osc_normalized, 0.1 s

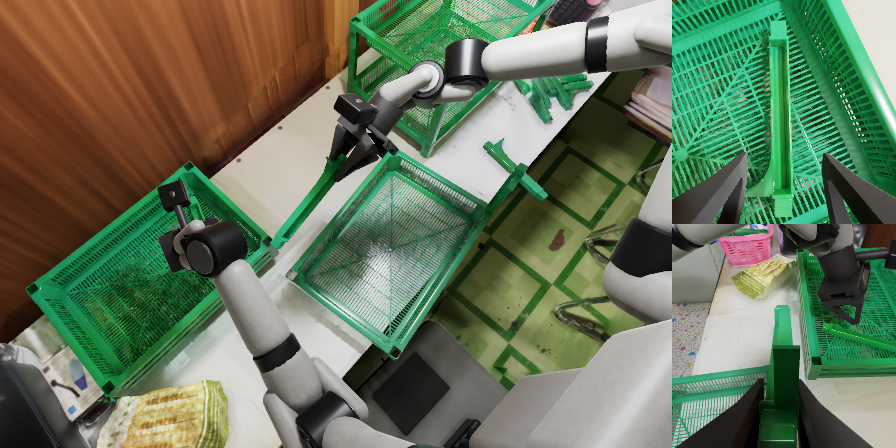R 467 -37 292, -3 88 -47, 100 3 0, 20. L 604 184 134, 49 -19 -85, -35 -94 0, 47. Camera 216 195 861, 29 -27 -92, -68 -73 0

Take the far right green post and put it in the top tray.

[0.000, 0.000, 0.000, 0.000, 0.000, 0.000, 1.00, -0.050, -0.009, 0.058, -0.031, -0.017, -0.101, -0.06]
